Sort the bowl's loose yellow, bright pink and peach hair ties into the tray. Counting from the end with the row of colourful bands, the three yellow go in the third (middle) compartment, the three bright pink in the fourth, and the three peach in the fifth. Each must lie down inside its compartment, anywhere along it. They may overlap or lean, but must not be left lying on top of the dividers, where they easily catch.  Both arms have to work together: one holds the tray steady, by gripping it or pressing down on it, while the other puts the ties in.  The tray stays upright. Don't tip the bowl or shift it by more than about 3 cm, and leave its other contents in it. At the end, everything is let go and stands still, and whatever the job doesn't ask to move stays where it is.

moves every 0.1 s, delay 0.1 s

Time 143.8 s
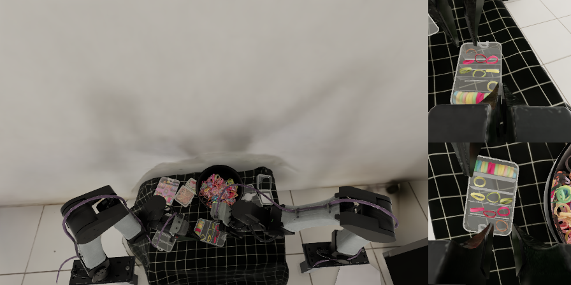C557 R505740315428569509514502599028 L484744303593525474473502404001

R502437513493514492505
R512454521492517487500
R527489522489519479500
R535511523487520473500
R534519524486520473500
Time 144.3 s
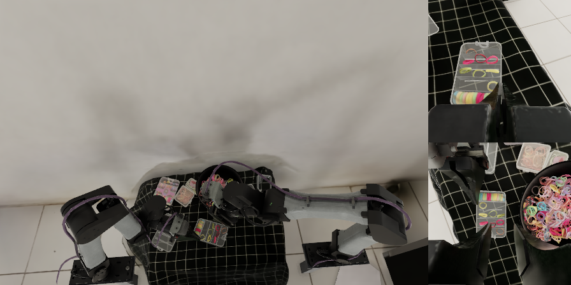C557 R500717321431571515529508595033 L484744303593525474473502404001

R532519524486520474500
R532516526487520475500
R530513526487520476500
R529512523487520476500
R530514520487520476500
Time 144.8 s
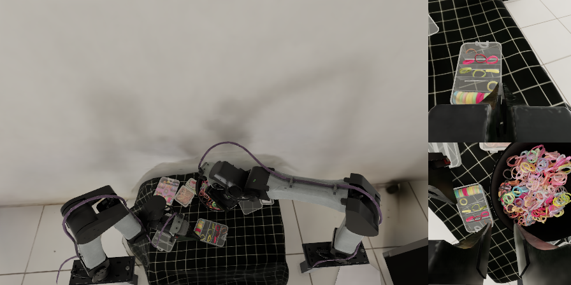C557 R503719334456588516555513583033 L484744303593525474473502404001

R531516515487519475500
R531516513487519475500
R530522505489516478500
R528525498491512482500
R526526492493508485500
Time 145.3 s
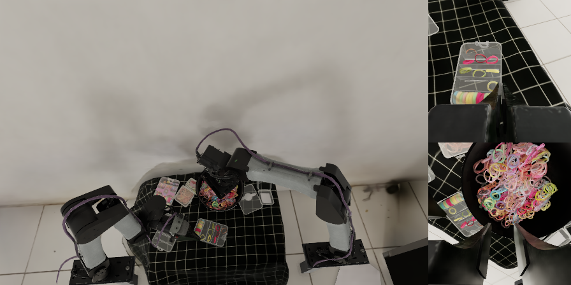C557 R505723341475596512572510568033 L484744303593525474473502404001

R522523493494506488500
R519521494496505489500
R519520495496504490500
R519520495496504490500
R519520494496504490500
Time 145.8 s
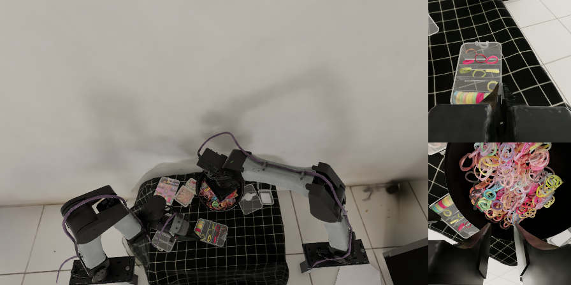C557 R506728340480597510576509564033 L484744303593525474473502404001

R518521494496504490500
R518520494497503490500
R518518495497502490500
R518515495497501491500
R518513495498501491500
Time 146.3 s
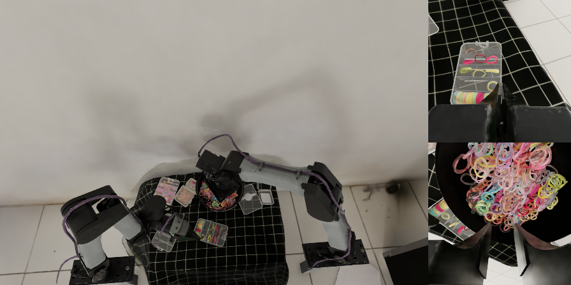C557 R506730340482598509578509562033 L484744303593525474473502404001

R518511495498501492500
R518511495498501492500
R518511495498501492500
R516510495498501493500
R513507496498500494500
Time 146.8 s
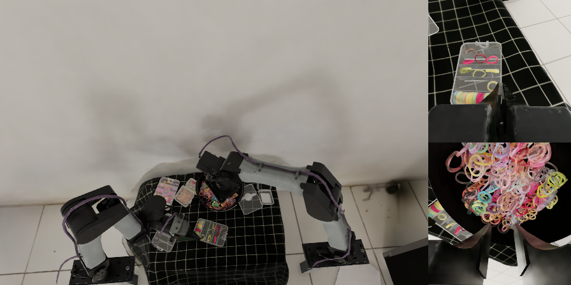C557 R508732339485598508578507562033 L484744303593525474473502404001

R509505497498500496500
R506502499
R503501499
hold
hold
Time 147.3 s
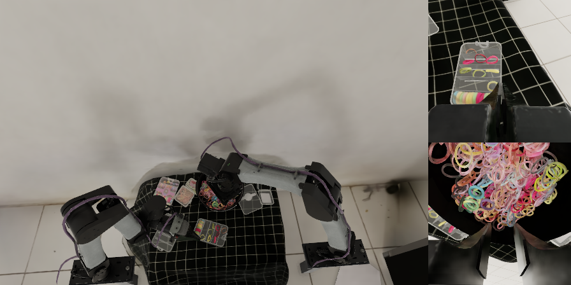C557 R510733338489599507579505562033 L484744303593525474473502404001

hold
R501503501500500499500
R501506501
R502509500499500498500
R502510501499500497500
R501509501
R500507502499500498500
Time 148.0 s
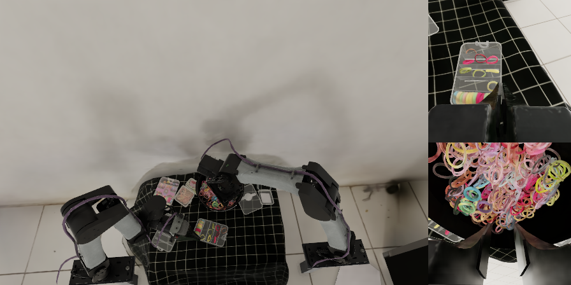C557 R511736338492600505579503561033 L484744303593525474473502404001

R499502502
R499500502
R497498503
R497498503
R497498503
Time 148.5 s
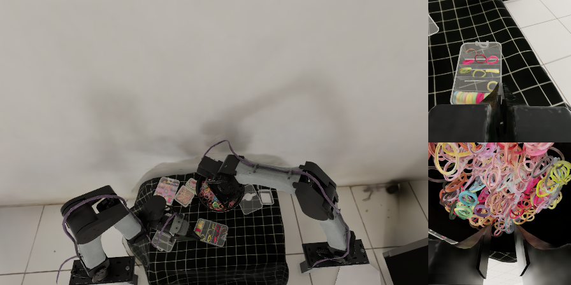C557 R512738338494600504579502561033 L484744303593525474473502404001

R497498503
R497498503
R497498502
R497499502
R498500501
R498499501
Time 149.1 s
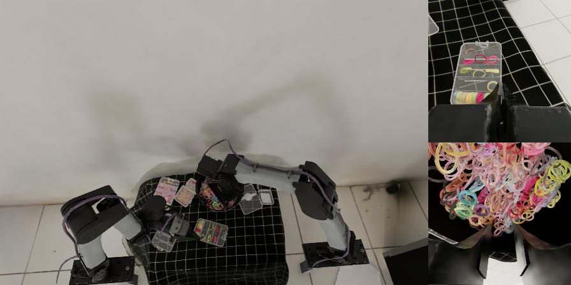C557 R512737338494600504579502561033 L484744303593525474473502404001

R498499501
R498500501
R498499501
R498500501
R498500501
R498500501
R498500501
R498499501
R498500501501500501477
R498500501501500501477
R498500500501500501486
R499500499500500501490
R500500499500500500490
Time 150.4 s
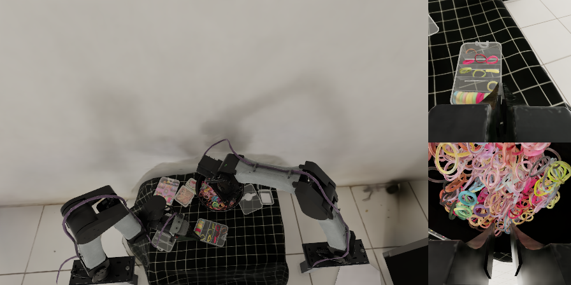C557 R512737338494600504579502561021 L484744303593525474473502404001

R500500499500500500490
R498484501502500504490
R495469502504500508490
R492455494507494512490
R490441486509489515490
R490446480510483517490
R491462475510480516490
R492481472510478515490
R490490473510477515490
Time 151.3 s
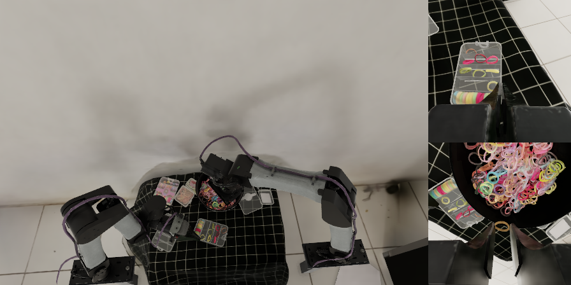C557 R509724334477597512570508571021 L484744303593525474473502404001

R485488474511477517490
R480483474511476520490
R478480475511476521490
R479481476511476522490
R478484473511476522490
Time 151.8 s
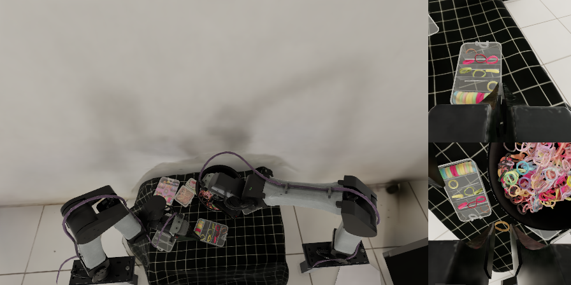C557 R509726325462591515549506587021 L484744303593525474473502404001

R478487469510475522490
R477490469510475522490
R476491471509474523490
R480498479506481516490
R483501486503486511490
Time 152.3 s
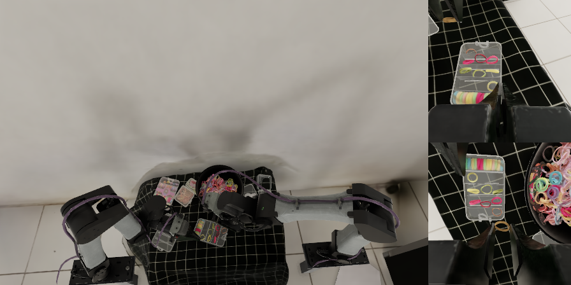C557 R507731317447584513524501597021 L484744303593525474473502404001

R485502489500491507490
R489509490499493503490
R494515489498494500490
R496512488497494500490
R497508488497494500490
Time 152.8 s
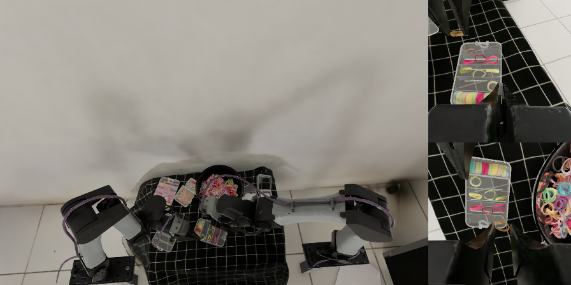C557 R504734316444582512519499598021 L484744303593525474473502404001

R496506488497494501490
R497508488498495500490
R497508489497495500490
R497508489497495501490
R497507489498495501490
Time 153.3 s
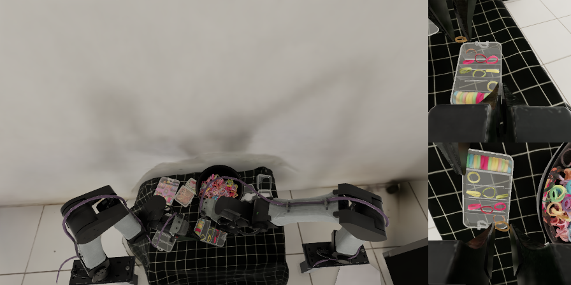C557 R505738316447584510519500598021 L484744303593525474473502404001

R496504489498495502490
R496502489498495502490
R496501489498495502490
R496500489498495502490
R496500489498495502490
R496499489498495503490
R497500490498496502490
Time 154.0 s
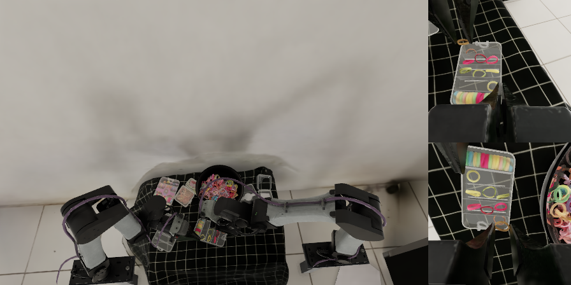C557 R505739316448585510518500598021 L484744303593525474473502404001

R498500493498497502490
R499499496
R499499499
R500498500
R500498501
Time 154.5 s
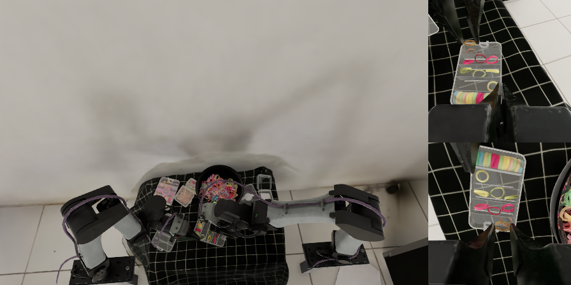C557 R504740313446584506515502599021 L484744303593525474473502404001

R500498501
hold
R500498501
R500498501
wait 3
R501503501500500499490
R501508501500500498490
R501508501
R501508500
R501508501500500498514
R501508501500500498512
R501508501500500498509
R501508500
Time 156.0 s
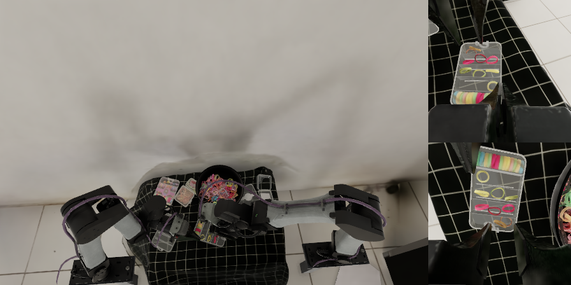C557 R504740313446584506514502599033 L484744303593525474473502404001

R501508501
R501506501
R499493501501501502500
R496480502501501505500
R496458509499505503493
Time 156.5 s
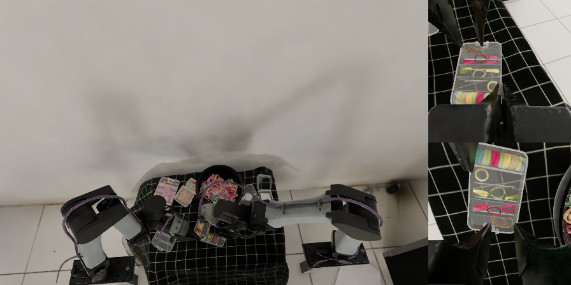C557 R504742313448585506514502599033 L484744303593525474473502404001

R496438516498510500493
R495432524495515497500
R500440531493520494500
R513465530490523488500
R521488524487524483500
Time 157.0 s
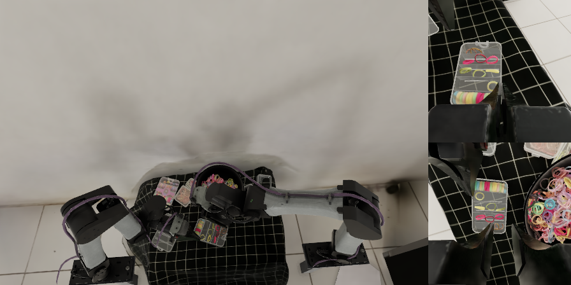C557 R497723321445583509524505597026 L484744303593525474473502404001

R522504522486525480500
R522508522486526479500
R521505523487527480500
R519501524488527482500
R520502521488527482500
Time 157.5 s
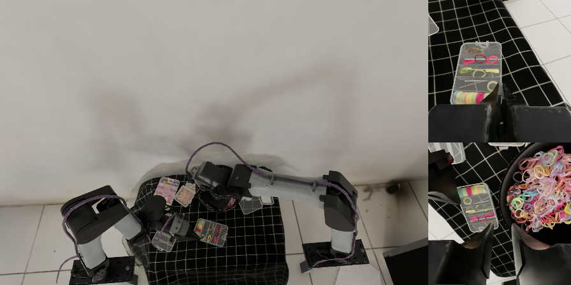C557 R498722332463593508553513584026 L484744303593525474473502404001

R521504518488527481500
R522512509490523483500
R522516502493518485500
R523517498495513487500
R519515499497510490500
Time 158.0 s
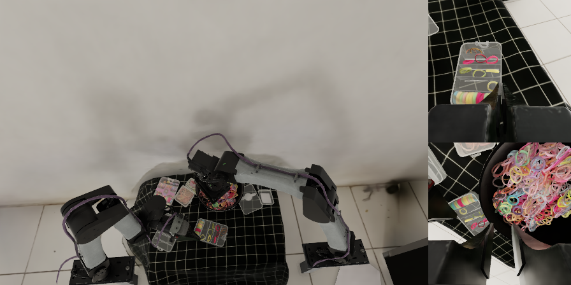C557 R498726336475597505570515569026 L484744303593525474473502404001

R517514500497509491500
R517515500498508491500
R516515501498508491500
R516516501498508491500
R516515501498507491500
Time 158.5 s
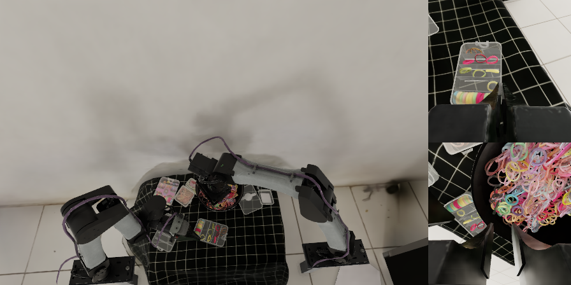C557 R499730335479598503574514566026 L484744303593525474473502404001

R515513502499507492500
R515510502499506493500
R514507503500506493500
R512505504500505494500
R512504504500505494500
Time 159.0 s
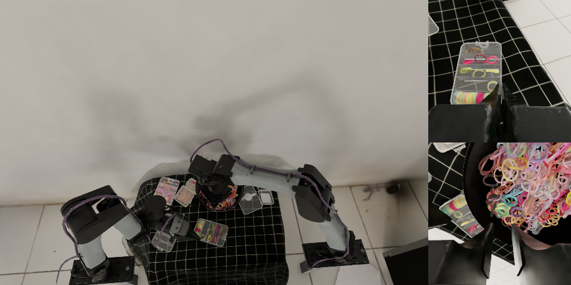C557 R500732335481598502575513565026 L484744303593525474473502404001

R512504504500505494500
R511503503500504495500
R509502502500503496500
R507500500500502497500
R506500498
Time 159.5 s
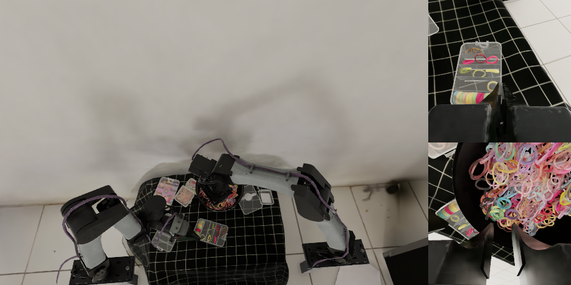C557 R501733337483598504578511562026 L484744303593525474473502404001

R504500498
R503500498
R501500499
hold
hold
